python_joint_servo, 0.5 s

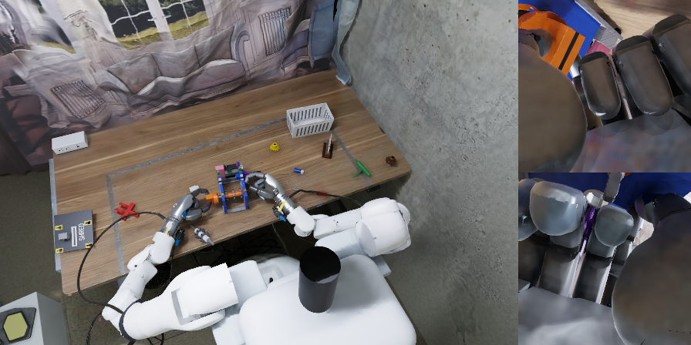R joints -30 -40 -89 -73 28 53 -46, 484 -22 105, 31 95 9, -93 28 24, 0, tips -40 -162 224, -40 -166 224, -8 -128 156, 13 -124 144, 20 -139 139. L joints 42 54 55 -71 0 -45 19, 480 130 65, 4 -87 -49, 100 1 6, 17, tips -50 158 222, -50 183 223, -16 144 139, 0 148 130, 17 150 127. Camera -195 170 1238, 52 -19 -83, -34 -94 0
right.servo_j([-0.529, -0.706, -1.547, -1.270, 0.490, 0.917, -0.797])
right.gripper.move(0.000)
right.move_thumb(-0.040, -0.162, 0.224)
right.move_index(-0.040, -0.166, 0.224)
right.move_middle(-0.008, -0.128, 0.156)
right.move_ring(0.013, -0.124, 0.144)
right.move_little(0.020, -0.139, 0.139)
left.servo_j([0.725, 0.936, 0.961, -1.237, -0.001, -0.789, 0.324])
left.gripper.move(0.017)
left.move_thumb(-0.050, 0.158, 0.222)
left.move_index(-0.050, 0.183, 0.223)
left.move_middle(-0.016, 0.144, 0.139)
left.move_ring(0.000, 0.148, 0.130)
left.move_little(0.017, 0.150, 0.127)

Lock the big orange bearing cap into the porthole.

right.move_thumb(-0.040, -0.162, 0.225)
left.servo_j([0.736, 0.948, 0.955, -1.286, 0.007, -0.754, 0.336])
left.gripper.move(0.000)
left.move_thumb(-0.050, 0.158, 0.223)
